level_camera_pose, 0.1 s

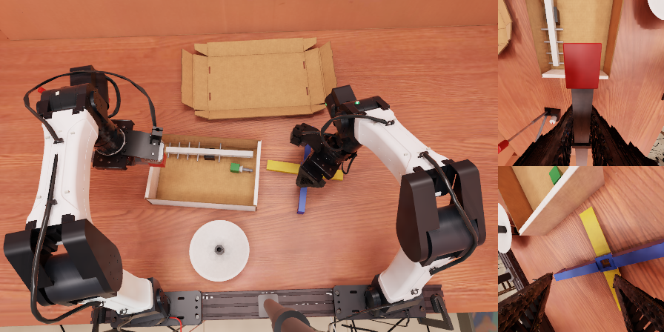R 136 813 266, -42 89 -17, 51 38 77, 81. L -269 721 269, 5 100 2, -5 2 -100, 20. Camera 885, -1 95 33, 100 1 0
R534703316458589483551538577081 L433680317505600502495502400020

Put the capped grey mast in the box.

R537702319489599495575511565091 L430683315502600498493499400007
